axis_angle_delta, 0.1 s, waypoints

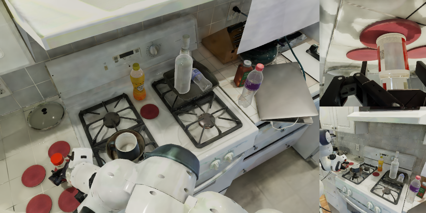R 473 571 47, 56 55 -62, -68 73 3, 74. Camera -4 260 959, 60 -11 -79, -18 -98 0

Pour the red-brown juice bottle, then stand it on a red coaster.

position: -3.0 -4.1 4.0; rotation: -0.68 0.73 0.12 1.2; gripper: 7.4
